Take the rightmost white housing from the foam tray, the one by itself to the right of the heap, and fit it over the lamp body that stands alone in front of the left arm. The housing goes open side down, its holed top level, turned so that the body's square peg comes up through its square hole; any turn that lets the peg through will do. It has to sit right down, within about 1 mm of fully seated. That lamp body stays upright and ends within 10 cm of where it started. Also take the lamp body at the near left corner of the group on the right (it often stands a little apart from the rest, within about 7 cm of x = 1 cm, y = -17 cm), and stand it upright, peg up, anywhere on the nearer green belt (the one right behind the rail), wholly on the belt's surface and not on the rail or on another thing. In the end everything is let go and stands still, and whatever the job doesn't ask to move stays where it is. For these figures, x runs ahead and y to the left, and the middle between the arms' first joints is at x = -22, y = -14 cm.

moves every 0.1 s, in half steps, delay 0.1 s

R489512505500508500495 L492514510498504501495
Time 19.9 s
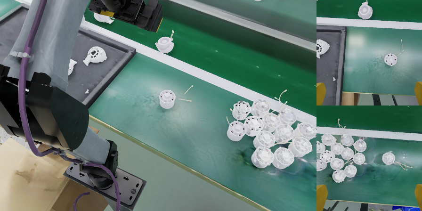C557 R606599314516589542592502460093 L487599374518589542590502457093

R477526513499514498495 L480526520498508501495
R461542520501520497490 L469546534498514501490
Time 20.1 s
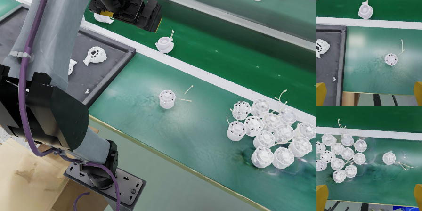C557 R605600315516590541592502460090 L486600374518589541590502457090

R455542522505528496490 L467556548500518500490
R458538523509534491490 L470562555500522500493
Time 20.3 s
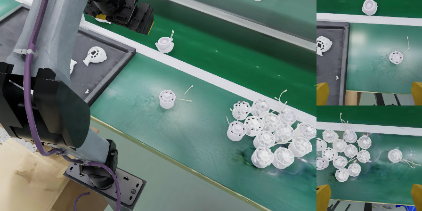C557 R600606317515591538591502459083 L482604376516590539590502457083

R480520518511532491490 L486542546504520498500
R483522521511532491490 L486540546505522498500
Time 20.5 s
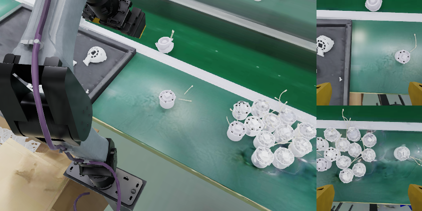C557 R595610318517591537590501456075 L478610379517592537589502454079

R480526524512534492492 L480540548507522497500
R466540526509534491500 L469552553504520498500
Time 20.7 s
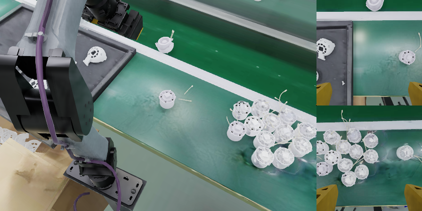C557 R593613320520591537587501451068 L476613382518591537587503451079

R476528520510530493500 L479546545503518497500
R480526520510532493500 L481546546503520497500
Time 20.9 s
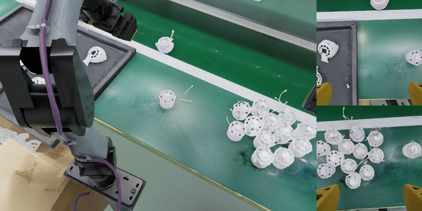C557 R588618322522591535585500448066 L473617385518592536586503449079

R478530525512534492500 L478546547505522498500
R467544528507534492500 L469556553504522498500
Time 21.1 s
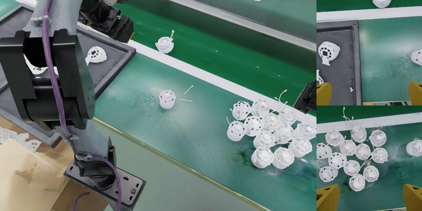C557 R586620324525590536582500443066 L471621388519592535584503446079

R476538524506530493500 L478548543501518497500
R480542524506532493500 L480550542501518497500
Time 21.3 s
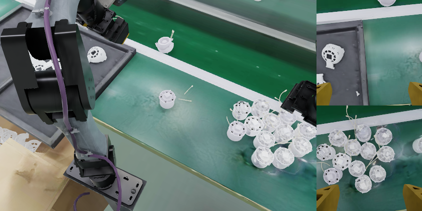C557 R581624326527590535580500440066 L467625392519592534583503444079

R477544526506534493500 L479550545503520497500
R467554528506534493500 L470558549503520497500
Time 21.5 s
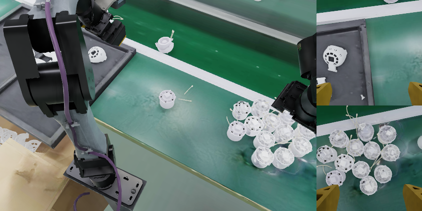C557 R579627328529589534576500435066 L465629395520592533581504441079

R475544522504528494500 L476550539500516496500
R477544522506530493500 L477548541503518497500
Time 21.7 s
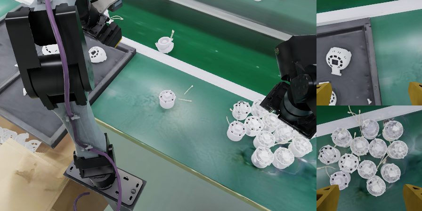C557 R574632331531589533573499432066 L462634398520593531579503439079

R473544523505532491500 L477546546503518497500
R464556527505532491500 L468554554503520497500
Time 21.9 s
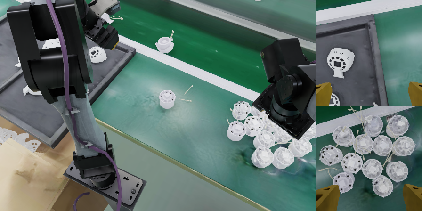C557 R572635333533589532569500428066 L460638400521593530577503436079

R476546520503526492500 L473540547503516497500
R480540518505528491500 L475534547507516497500
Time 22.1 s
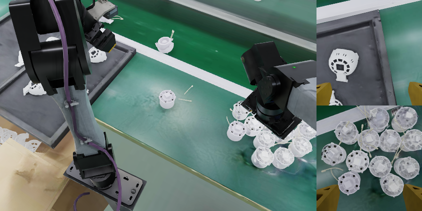C557 R567640335535589529566499425066 L456644403522594527575502434079

R483534516505528491500 L479524545507516497500
R481536517502526490500 L478526547507516497500
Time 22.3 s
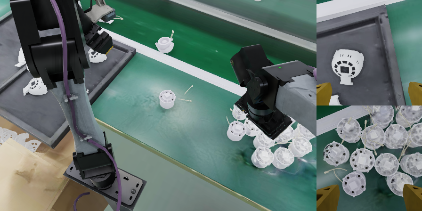C557 R565644336536589528562499422066 L454647406522594527573502432079

R480528518503522492500 L480528542505514496500
R486514522507520492500 L486526533504512494500
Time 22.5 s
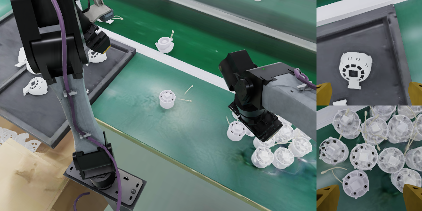C557 R563649337538589525559497419066 L452650409522594527571503430079

R491500519507516492500 L492514526504510494500
R497500517507514490500 L496508524504510494500
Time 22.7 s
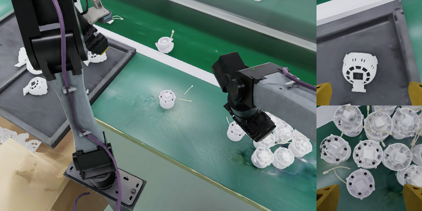C557 R561651338539589524556498417066 L450653411523594526570503429079

R499500513505514491500 L495506522504508494500
R499500512502514490500 L496508520502508495500
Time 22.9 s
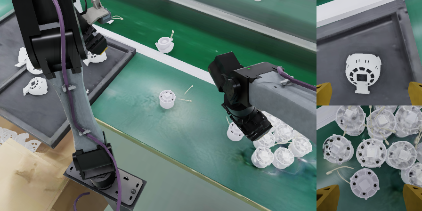C557 R560651339540589524553499415066 L449653412523594527569504428079

R499500512502512490500 L495512518502508495500
R498500510502512490500 L497512517499508494500
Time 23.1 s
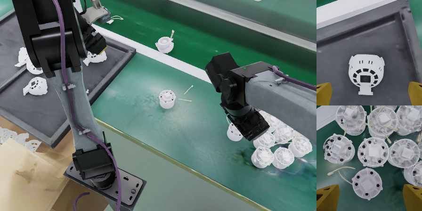C557 R559652340540588524551500414066 L449654413523594527568504427079

R500502504500512491500 L497512517499508494500
R504498505500510489500 L498508514499506494500
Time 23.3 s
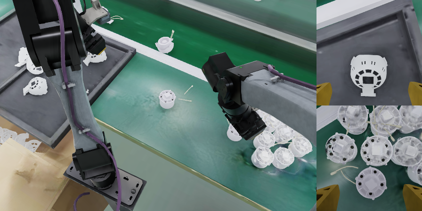C557 R558653341541588524549501413066 L448655414523594526567504426079

R507494501500506489500 L501506506499506494500
R509492500500504489500 L503502503499504494500
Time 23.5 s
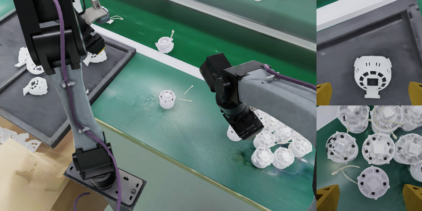C557 R557654342541588523548501412066 L447656415523594526566505425079

R510490498498504490500 L506500504499504494500
R511490500498504490500 L505500502499502492500
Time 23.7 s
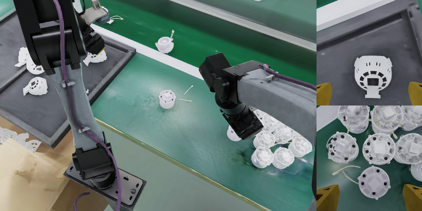C557 R557654342541588523547501412066 L447656415523594526566505425079

R511490500498502490500 L505500502499502492500
R511494495496502491500 L505502502499502494500
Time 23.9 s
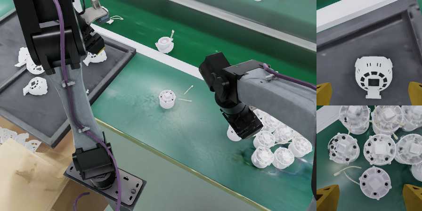C557 R557653343542588524547502412066 L447656416523593527566505425079

R509498491494502492500 L504502498
R507500490495500494500 L505502496
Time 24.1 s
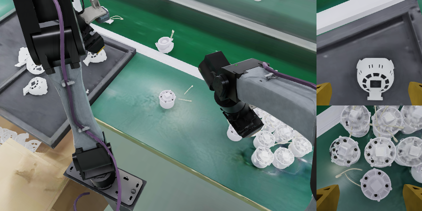C557 R558653343544587524546501411066 L447656416525593527566505425079

R504500494 L503502497
R503498497 L503500497
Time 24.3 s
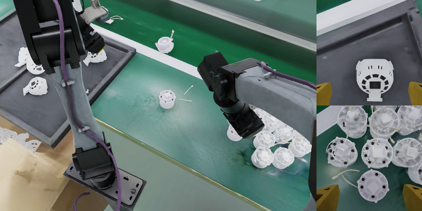C557 R558653342545586522546499411066 L448656416525593527565505424079

L500500496
L500500496
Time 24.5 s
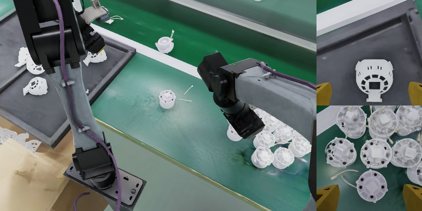C557 R559653342546586522546498411066 L448656416526593527565504424079

hold
hold
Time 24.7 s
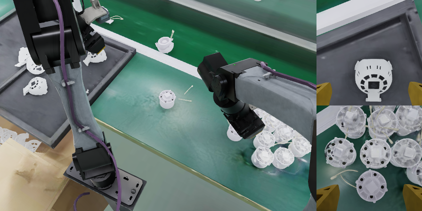C557 R559653342546586522546498411066 L448656416526593527565504424079

hold
R499512498 L499512498
R498524496 L500522496497500499500
R496542495 L499538494
R496556495 L499552492
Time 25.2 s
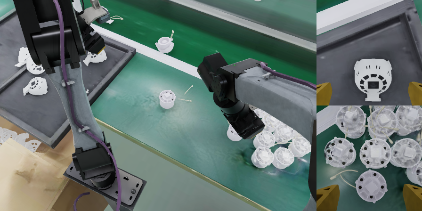C557 R559654341546586522546498411066 L448656416526593526565503424079

R495558498 L500558491
R493554503 L501550497
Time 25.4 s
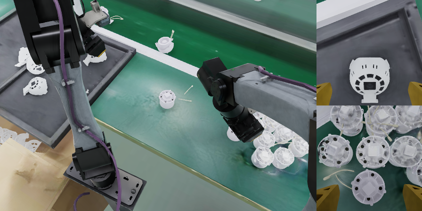C557 R559657340546586521547497412066 L448660414527593524565501424079

R494546505 L500540504
R494540505 L499532507
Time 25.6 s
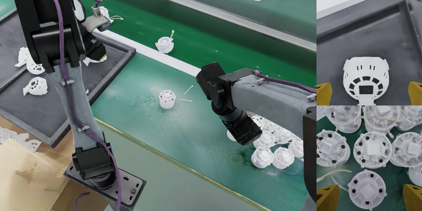C557 R559660340546586521547496412066 L448663413527594523565500424079

R495538502 L498532505
R495536502 L499532503
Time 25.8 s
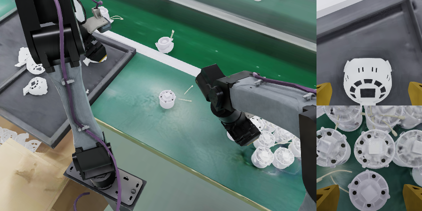C557 R559662341546586521547497412066 L448664414527593524565500424079

R496536502 L501532502
R496530502 L501528502
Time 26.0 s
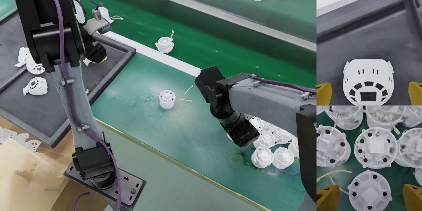C557 R558663341546586522547497412066 L448666414527593524565501424079

R497528499 L500524500
R497528499 L500524500
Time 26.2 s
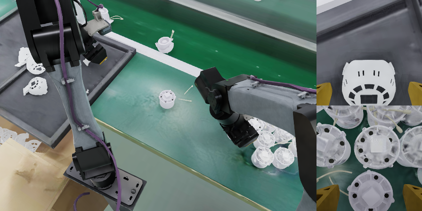C557 R558664341546586522547498412066 L448667414527593524565501424079

R498526496 L502520499
R498522496 L502518499
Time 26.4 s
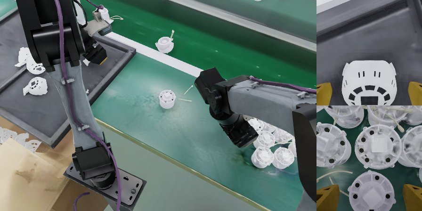C557 R558665341546586522547498412066 L448667414527593524565501424079

R498520496501502502495 L502516499500502500495
R497518497501502502495 L501516497500502500495
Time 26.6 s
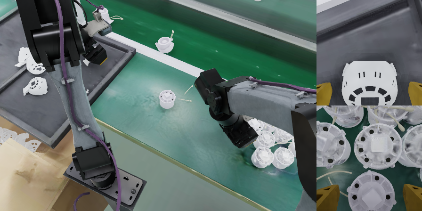C557 R558665341546586522547498412065 L448667414527593524565501424078

R497518497501502502490 L501516497500502500490
R498516496500502500490 L502512499500500500490
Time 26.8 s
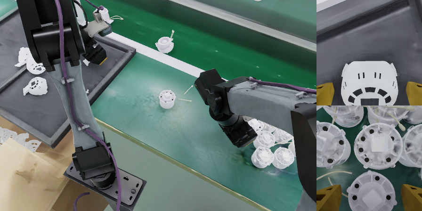C557 R558666341546586522547498412060 L448668414527593524565501424073

R497510499501500502490 L500508500500500500490
R498504501501500502490 L501504502500500500490
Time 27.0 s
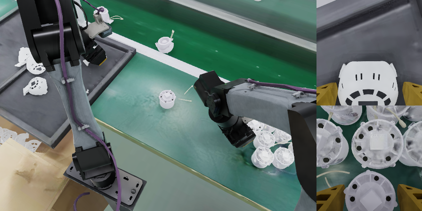C557 R558667341546586522546498411052 L448669414527593524565501424065

R498500501501500502490 L500502500500500500490
R500500500498500501490 L502502499500500500490
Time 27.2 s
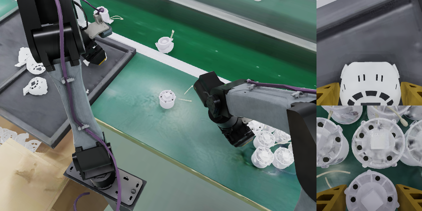C557 R558667341546586522546498411048 L448669414527593524565501424061

R500500500498500501495 L502502499500500500495
R500500500498500501495 L502502499500500500495
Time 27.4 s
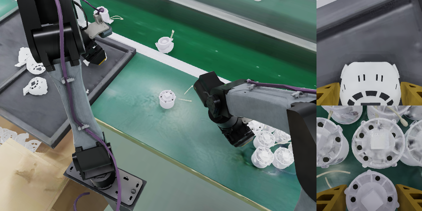C557 R558667341546586522546498411048 L448669414527593524565501424061

R500500500498500501495 L502502499500500500495
R500500500498500501505 L502500499500500500505
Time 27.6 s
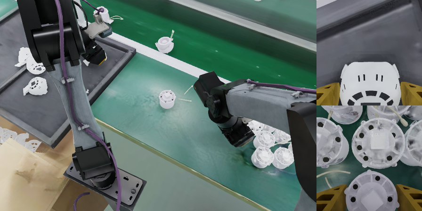C557 R558667341546586522546498411048 L448669414527593524565501424061

L501500497
L501500497
R497480499 L499484498
R497462499 L499466498
R497416499 L499424498
R499374503 L499382503
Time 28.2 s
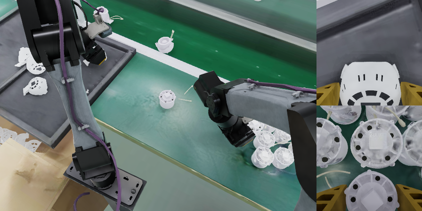C557 R558666340546586521546497411048 L448669414527593524565501424061

R500356504 L509372496500500504500
R504354498505498502500 L521378484500502509500
